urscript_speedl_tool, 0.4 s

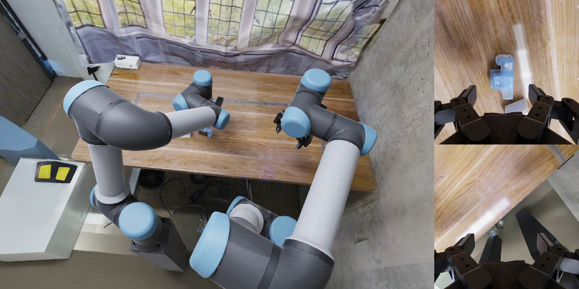R 281 751 494, 0 100 -1, 67 -1 -74, 85. L -40 968 731, 0 100 0, -32 0 -95, 72. Camera 1067, 2 85 53, 100 -2 0

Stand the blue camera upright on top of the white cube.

speedl(in_tool([0.000, 0.000, 0.000, 0.00, 0.00, 0.00]), a=5) # right
rq_move(0) # right
speedl(in_tool([-0.002, -0.001, 0.096, -0.02, 0.01, 0.04]), a=5) # left
rq_move(40) # left
